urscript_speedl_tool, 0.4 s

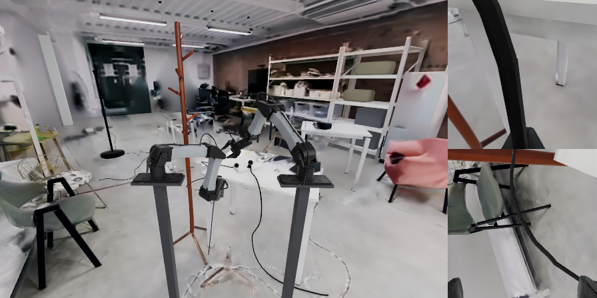R 7 461 1209, -79 54 28, 55 83 -5, 64. L -58 684 1125, -5 33 94, 99 10 1, 4. Camera 1407, 0 34 94, 100 0 0

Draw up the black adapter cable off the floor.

speedl(in_tool([-0.049, 0.059, -0.051, -0.24, 0.21, -0.08]), a=5) # right
rq_move(70) # right
speedl(in_tool([0.112, -0.046, -0.060, -0.12, -0.12, 0.39]), a=5) # left
rq_move(255) # left
